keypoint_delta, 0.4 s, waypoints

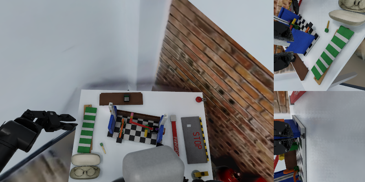R 147 1206 200, -31 50 81, -95 -14 -28, 0. L -298 1022 281, 57 80 19, -50 15 86, 24. Camera 1248, 2 91 41, 100 -2 0

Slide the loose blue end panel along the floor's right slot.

R502500509500499501500499501 L500500500498501504502500496
